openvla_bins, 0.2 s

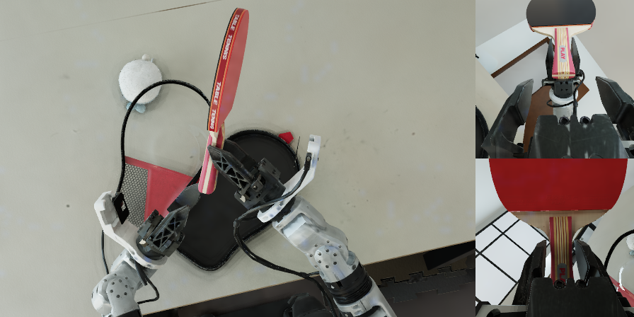R -28 -16 756, -73 -68 -11, 16 -32 93, 35. L -68 60 792, 61 -70 -36, -16 34 -93, 80. Camera 949, 0 -35 -94

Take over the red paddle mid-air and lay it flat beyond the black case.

128 128 128 128 128 128 0 137 115 122 130 125 132 173
